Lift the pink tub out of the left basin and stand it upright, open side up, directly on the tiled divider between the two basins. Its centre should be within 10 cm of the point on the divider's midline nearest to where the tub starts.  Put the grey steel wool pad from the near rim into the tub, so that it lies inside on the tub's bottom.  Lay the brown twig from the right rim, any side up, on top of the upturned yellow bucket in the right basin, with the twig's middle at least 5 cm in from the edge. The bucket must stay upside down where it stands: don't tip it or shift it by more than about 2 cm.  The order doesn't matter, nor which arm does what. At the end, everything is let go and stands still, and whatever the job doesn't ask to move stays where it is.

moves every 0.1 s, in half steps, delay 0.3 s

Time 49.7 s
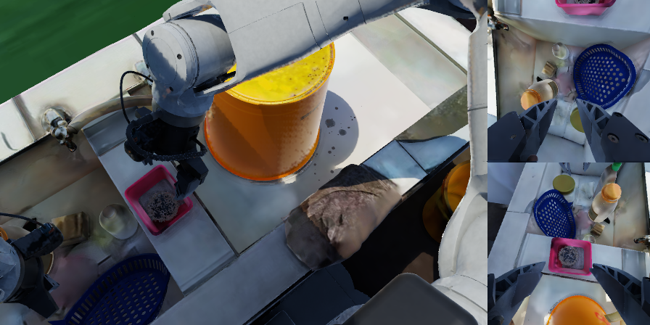C567 R465652306469590470431500572078e554558326 L419656268485598513572520433031e422549194

hold
hold
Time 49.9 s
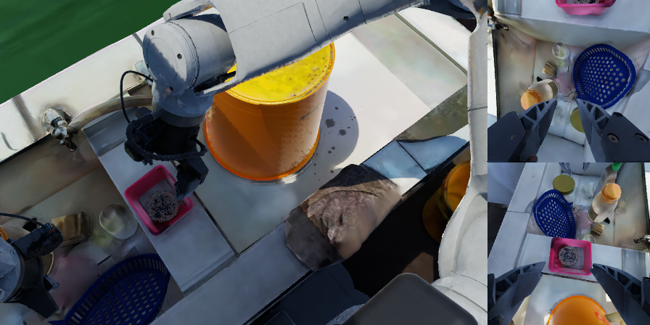C567 R465652306469590470431500572078e554558326 L419656268485598513572520433031e422549194

hold
hold
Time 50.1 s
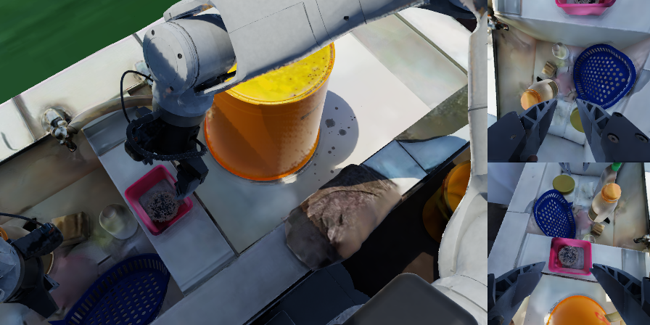C567 R465652306469590470431500572078e555558326 L419656268485598513572520433031e422549194

hold
hold
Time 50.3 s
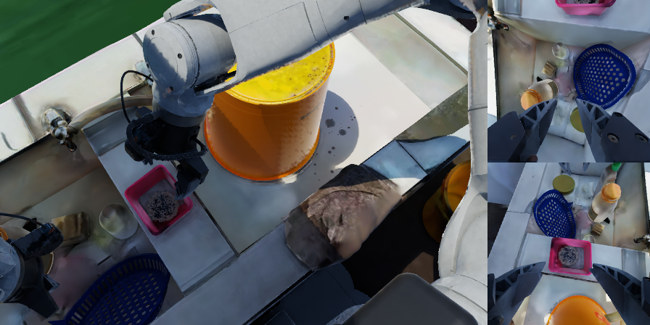C567 R465652306469590470431500572078e555558326 L419656268485598513572520433031e422549194

hold
hold
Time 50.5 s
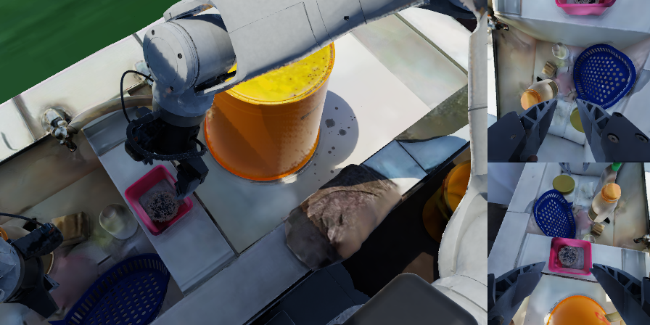C567 R465652306469590470431500572078e555558326 L419656268485598513572520433031e422549194

done
